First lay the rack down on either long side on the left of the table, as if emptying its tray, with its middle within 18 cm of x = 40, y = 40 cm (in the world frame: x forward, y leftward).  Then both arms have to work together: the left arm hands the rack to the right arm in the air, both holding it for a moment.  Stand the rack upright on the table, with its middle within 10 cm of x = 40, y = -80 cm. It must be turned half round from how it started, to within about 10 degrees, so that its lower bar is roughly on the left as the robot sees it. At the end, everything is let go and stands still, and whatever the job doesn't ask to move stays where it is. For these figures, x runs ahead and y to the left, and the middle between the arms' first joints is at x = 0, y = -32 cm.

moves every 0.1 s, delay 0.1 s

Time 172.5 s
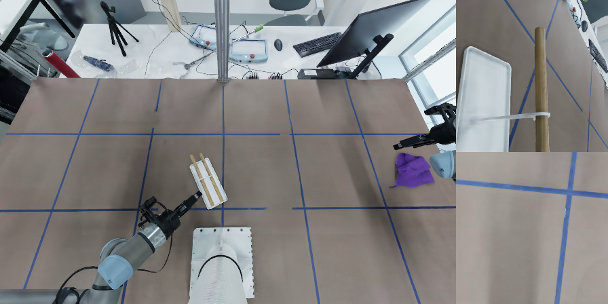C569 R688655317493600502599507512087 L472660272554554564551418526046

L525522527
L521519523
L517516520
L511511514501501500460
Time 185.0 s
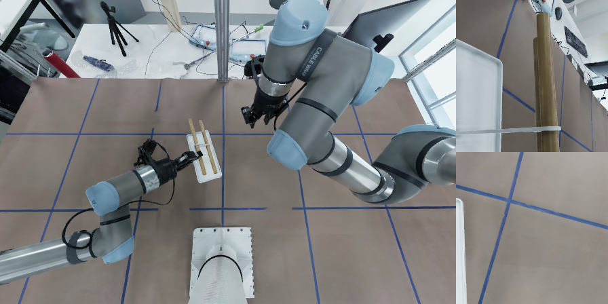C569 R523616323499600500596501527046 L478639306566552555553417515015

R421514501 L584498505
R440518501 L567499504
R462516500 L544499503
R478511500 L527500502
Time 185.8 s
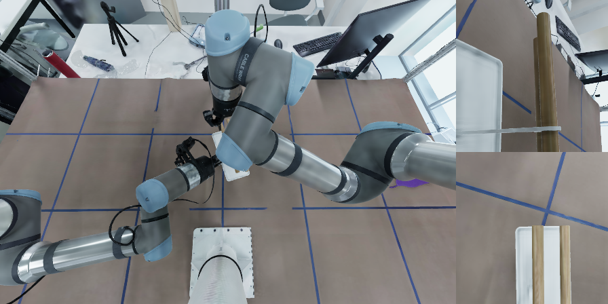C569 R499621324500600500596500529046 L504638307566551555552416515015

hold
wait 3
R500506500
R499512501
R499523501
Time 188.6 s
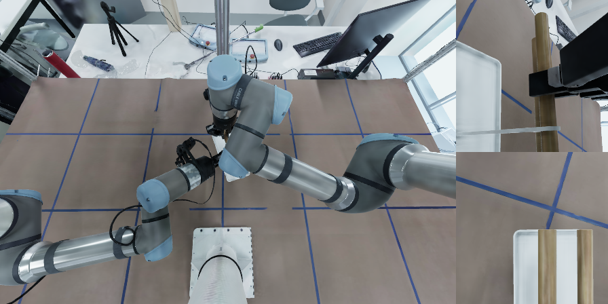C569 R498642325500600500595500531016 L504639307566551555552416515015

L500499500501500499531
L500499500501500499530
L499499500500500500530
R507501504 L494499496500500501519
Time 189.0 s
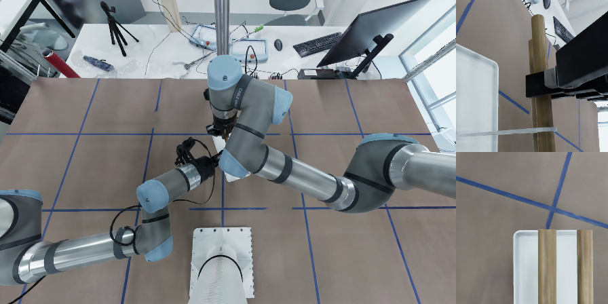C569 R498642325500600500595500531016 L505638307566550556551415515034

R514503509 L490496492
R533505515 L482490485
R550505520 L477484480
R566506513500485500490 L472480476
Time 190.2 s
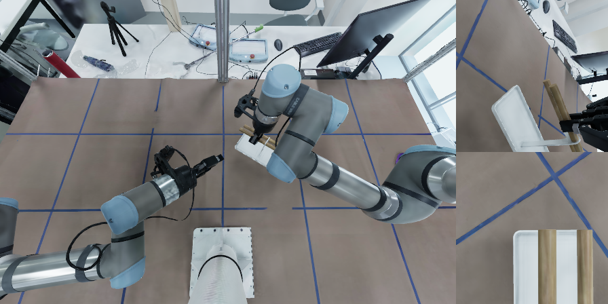C569 R532645322501600500550500586016 L492629297566550556552416515046

R557503465501432500490
R561504465501432501490
R564504465501432501490
R567505466501431501490
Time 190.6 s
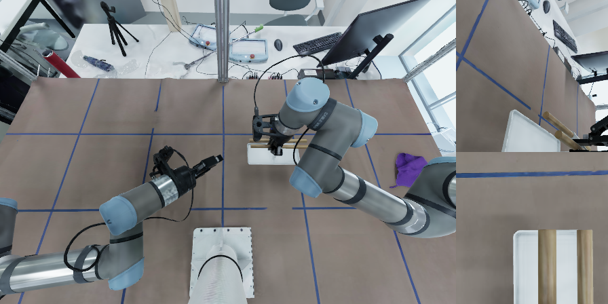C569 R546646314500600501496499600016 L492629297566550556552416515046

R569505467500431501490
R571506471500431501490
R572507474500432501490
R573508477500432502490
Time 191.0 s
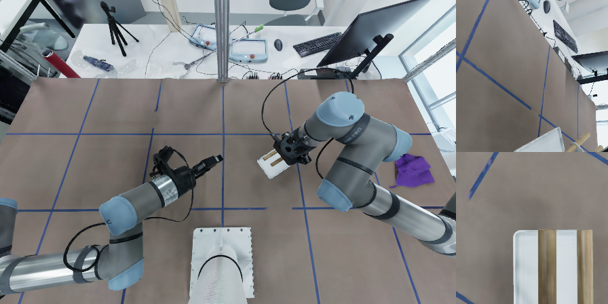C569 R563648306499600501442499581016 L492629297566551556552416515046

R573510480500432502490
R572511484500432502490
R572512487500432502490
R573516490500432502490
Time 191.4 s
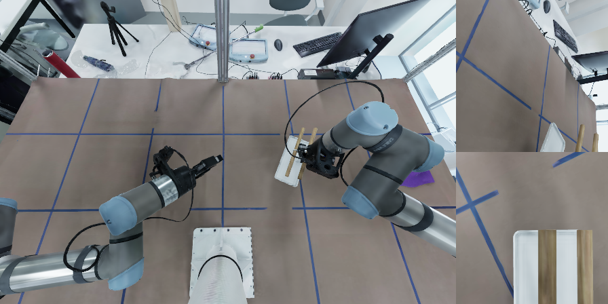C569 R580651301498600499407498537016 L492629297566551556552416515046

R574520493500432502490
R575529494500439502490
R577538494500446501490
R565540495500462501490
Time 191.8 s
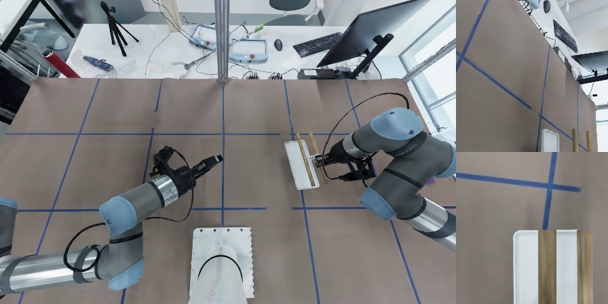C569 R595655299497600498401497488016 L492629297566551556552416515046

R554541495500476500490
R538534496500487500490
R527528498500493500490
R516518499500497500490
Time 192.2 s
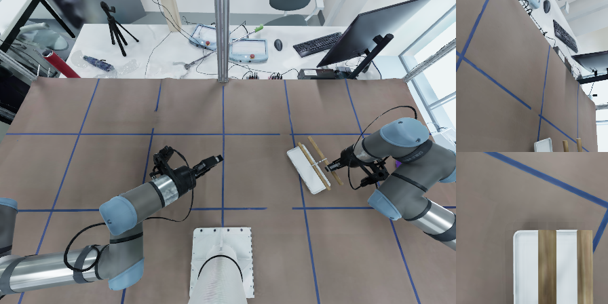C569 R611665297497600497409496459016 L492629297566551556552416515046

R509511500
R505506500
R502503500
R501502500
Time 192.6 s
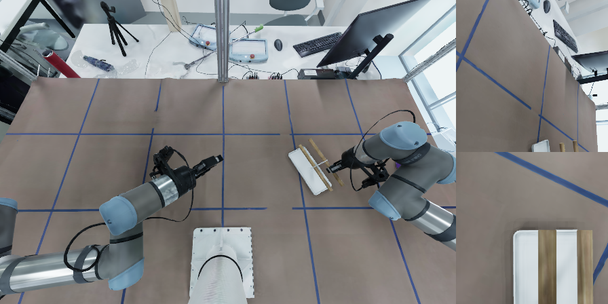C569 R614668297497600497410496457016 L492629297566551556552416515046

hold
hold
hold
hold
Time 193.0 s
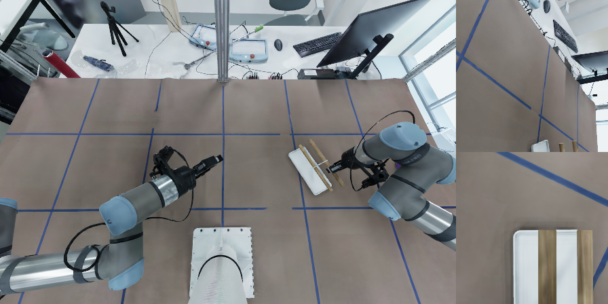C569 R614669297497600497410496457016 L492629297566551556552416515046

hold
R500500500
R500501500
hold
R500503500
R500503500
R500503500
R500503500
R499503501
R499503501
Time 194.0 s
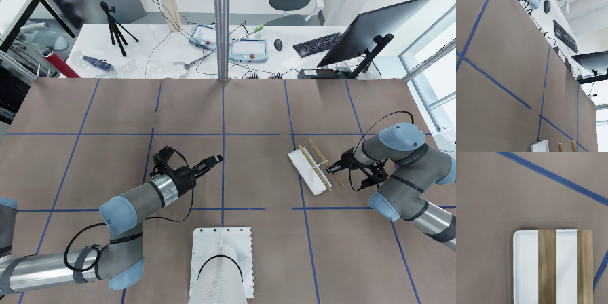C569 R614670297497600497410496457016 L492629297566551556552416515046

R499503501
R499503501
R500500500
hold
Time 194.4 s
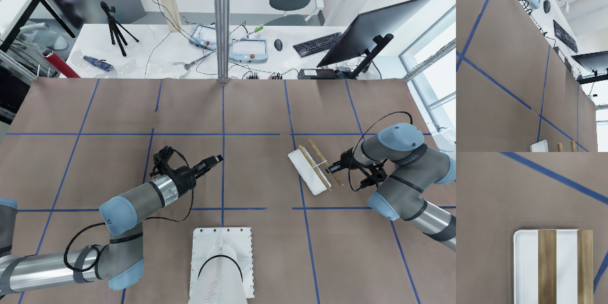C569 R614670297497600497410496457016 L492629297566551556552416515046

hold
R501498500
R501497500
R501497500
R501497500
R500498500500500500531
R500499500500500500531
R500499500500500500531
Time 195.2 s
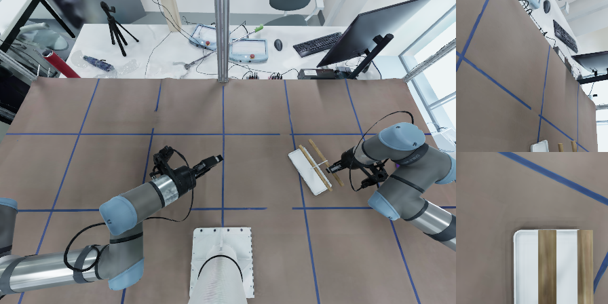C569 R615670297497600497410496457016 L492629297566551556552416515046

R500499500500500500531
R500492500500500500520
R500486500500500500505
R501475501
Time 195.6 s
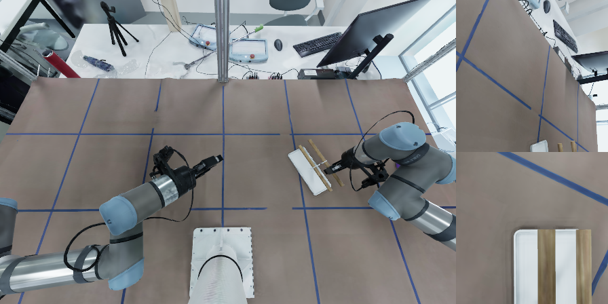C569 R614669297497600497410496457047 L492629297566551556552416515046

R501466501
R501459501
R501455501
R501458501
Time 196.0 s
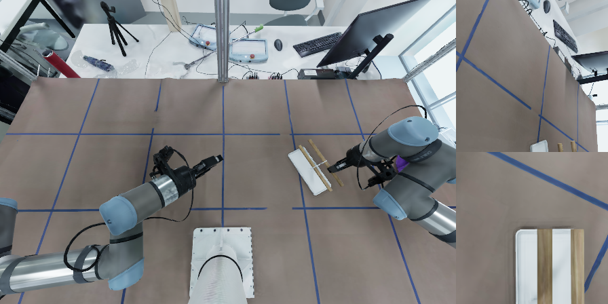C569 R615662297497600497410496457046 L492629297566551556552416515046

R501462501
R500473501
R500482501
R500490501
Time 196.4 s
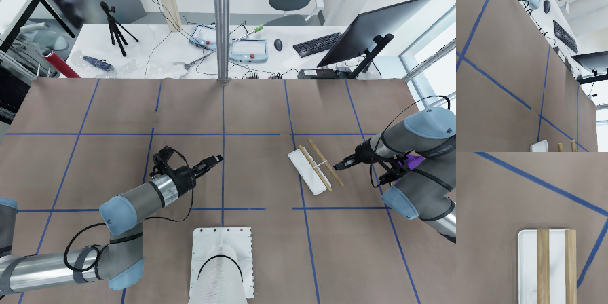C569 R615652297497600497410496457046 L492629297566551556552416515046

R499495501
R499498501
hold
hold
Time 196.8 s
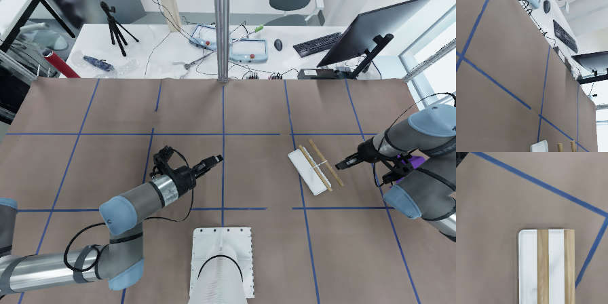C569 R615651298497600497410496457046 L492629297566551556552416515046

hold
hold
hold
hold
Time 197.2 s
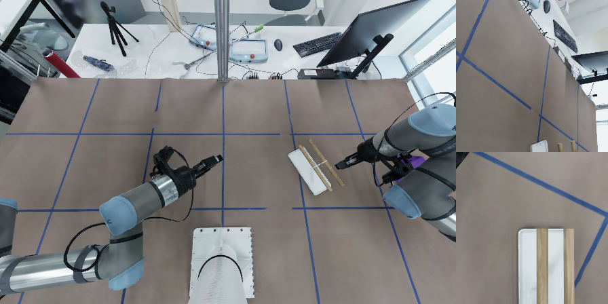C569 R615651298497600497410496457046 L492629297566551556552416515046

hold
hold
hold
hold
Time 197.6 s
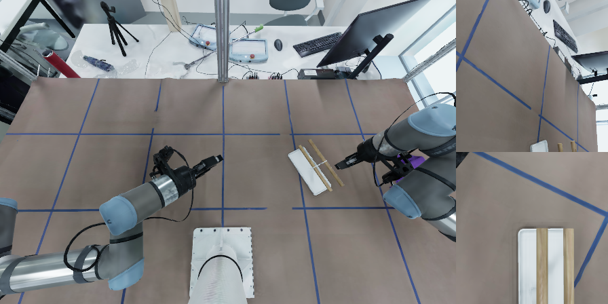C569 R615651298497600497410496457046 L492629297566551556552416515046

hold
hold
hold
hold
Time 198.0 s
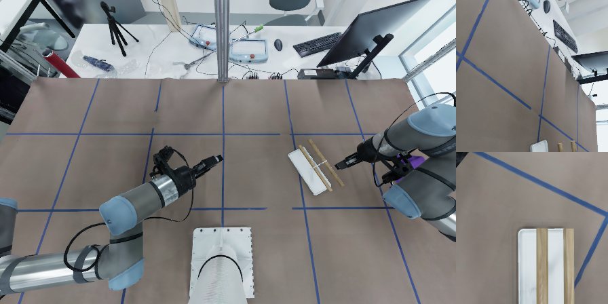C569 R615651298497600497410496457046 L492629297566551556552416515046

done
